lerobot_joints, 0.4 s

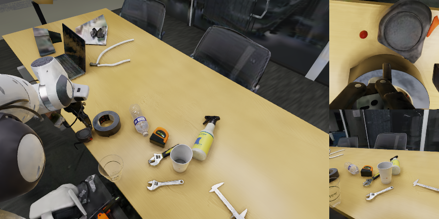R joints 46 -1 15 -132 -8 133 59, 266 448 98, 9 -1 -100, -12 99 -2, 44. Camera 182 -212 805, 43 51 -75, 76 -65 0
{"j1.pos": 46.0, "j2.pos": -1.0, "j3.pos": 15.1, "j4.pos": -131.7, "j5.pos": -7.8, "j6.pos": 132.9, "j7.pos": 58.5, "grip.pos": 53}

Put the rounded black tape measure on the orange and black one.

{"j1.pos": 45.9, "j2.pos": -2.1, "j3.pos": 14.8, "j4.pos": -131.5, "j5.pos": -1.5, "j6.pos": 129.7, "j7.pos": 54.2, "grip.pos": 52}
